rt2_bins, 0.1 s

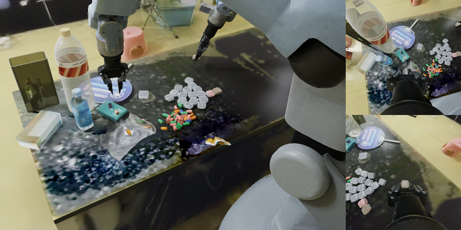R 694 -303 60, 31 21 -93, 57 -82 1, 35. L 604 213 162, 21 -12 -97, -49 -87 0, 21. Camera -129 682 762, 54 -55 -64, -71 -71 1

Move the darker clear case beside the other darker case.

0 129 128 128 128 128 128 183 128 128 128 128 128 128 203
